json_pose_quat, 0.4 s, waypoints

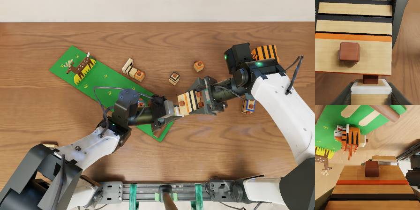R 272 -75 201, -7 75 -66, -99 -13 -5, 63. L 252 -37 163, 16 -95 -25, -99 -16 -1, 31. Camera 65 33 784, 33 -1 -95, -1 -100 0
{"right": {"position": [0.272, -0.075, 0.201], "rotation": [0.287, -0.692, 0.593, 0.294], "gripper": 0.063}, "left": {"position": [0.252, -0.037, 0.163], "rotation": [0.392, 0.600, -0.516, 0.468], "gripper": 0.031}}

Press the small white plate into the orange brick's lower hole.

{"right": {"position": [0.282, -0.071, 0.197], "rotation": [0.248, -0.715, 0.588, 0.284], "gripper": 0.023}, "left": {"position": [0.257, -0.042, 0.173], "rotation": [0.384, 0.594, -0.517, 0.482], "gripper": 0.000}}
